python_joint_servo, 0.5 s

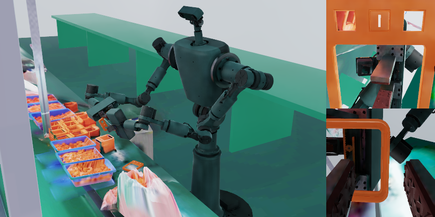R joints 150 -106 117 64 63 -110 -52, 549 -150 193, -8 100 -1, -92 -7 38, 27. L joints -115 -121 113 -86 -40 64 -53, 591 -95 181, 20 -95 -22, 41 -13 90, 65. Base. Camera 1201 1497 868, -47 -81 -34, -87 50 0
right.servo_j([2.625, -1.851, 2.043, 1.111, 1.105, -1.923, -0.912])
right.gripper.move(0.027)
left.servo_j([-2.014, -2.118, 1.968, -1.496, -0.690, 1.113, -0.932])
left.gripper.move(0.065)
base.move(0.000, 0.000, 0.000)

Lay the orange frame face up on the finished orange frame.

right.gripper.move(0.028)
left.servo_j([-2.122, -2.118, 2.091, -1.590, -0.414, 1.349, -1.229])
left.gripper.move(0.054)
